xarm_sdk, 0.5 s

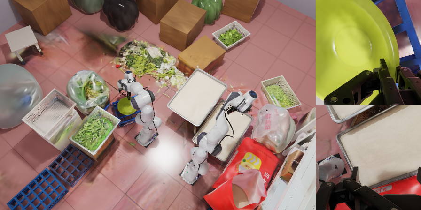R 428 -278 623, -10 19 -98, 91 -37 -17, 88. L 121 682 164, -31 -21 -93, 76 54 -37, 13. Camera -732 -401 2611, 36 29 -89, 64 -77 1
right.set_servo_cartesian([428.4, -277.7, 623.1, -170.1, -8.1, 66.6])
right.set_gripper_position(849)
left.set_servo_cartesian([120.8, 682.0, 164.3, -158.2, -0.4, 125.1])
left.set_gripper_position(125)

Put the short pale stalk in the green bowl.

right.set_servo_cartesian([428.4, -277.5, 623.1, -170.0, -8.1, 66.6])
right.set_gripper_position(850)
left.set_servo_cartesian([132.9, 686.3, 196.7, -158.3, 0.0, 125.4])
left.set_gripper_position(420)
